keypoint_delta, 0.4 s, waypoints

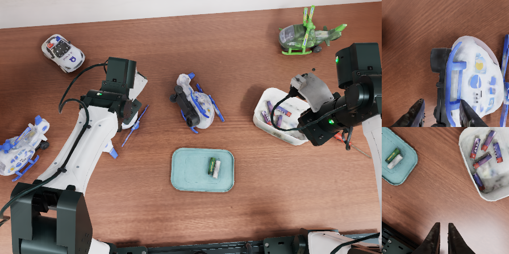R 243 647 222, -21 97 13, 81 10 58, 6. L -199 772 338, -24 86 44, 79 44 -43, 27. Camera 900, 0 95 32, 100 0 0

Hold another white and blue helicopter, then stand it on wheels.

R500500500503500503496499497 L493523503503504492496500498
